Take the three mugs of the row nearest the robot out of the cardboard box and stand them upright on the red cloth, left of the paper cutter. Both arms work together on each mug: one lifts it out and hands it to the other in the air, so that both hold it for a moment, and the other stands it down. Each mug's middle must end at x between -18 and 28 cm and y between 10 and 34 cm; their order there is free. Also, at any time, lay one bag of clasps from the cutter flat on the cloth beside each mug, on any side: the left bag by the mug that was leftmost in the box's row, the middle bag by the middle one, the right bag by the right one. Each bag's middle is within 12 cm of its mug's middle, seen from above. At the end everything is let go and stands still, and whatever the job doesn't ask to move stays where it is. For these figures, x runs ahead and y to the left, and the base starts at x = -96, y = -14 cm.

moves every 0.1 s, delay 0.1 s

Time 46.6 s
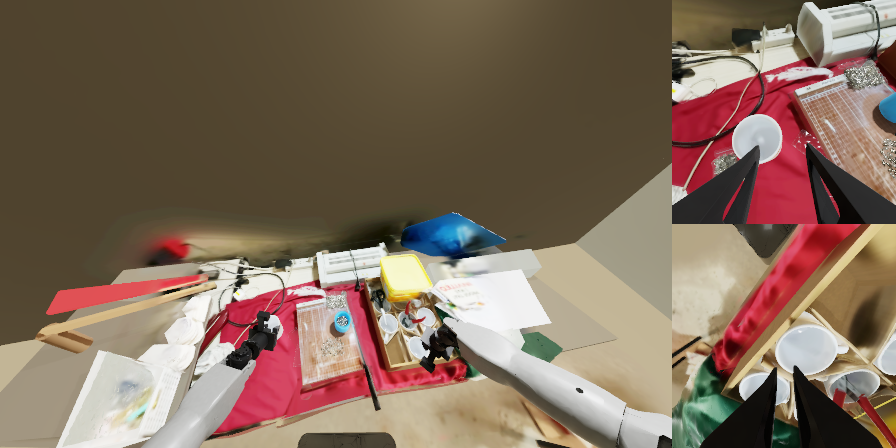C542 R595724311499600501425499566017e647619230 L439717332515567573598498482049e407635198 E500542

L533497520496493500500
L528495516499496498500
L530496513498497498500
L528499514496495500500
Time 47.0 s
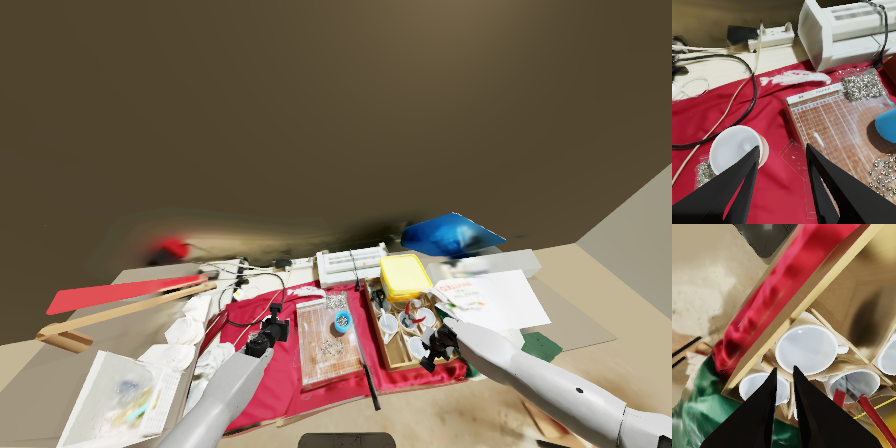C542 R595724311499600501425499566017e647619230 L449717338510570571599497489049e416641202 E500542

L533499517495494500500
L529495515498497498500
L528496514498496498500e529511512
L526499515496494500500e535512514
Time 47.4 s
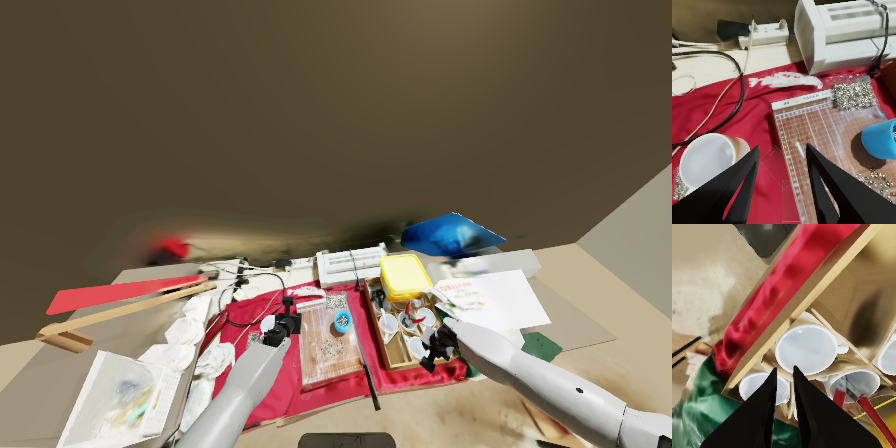C542 R595724311499600501425499566017e647619230 L459716343505573568600497496049e426646208 E500542

L535501517495493499500
L531496515498497498500
L529495515498497499500
L525499514496495501500
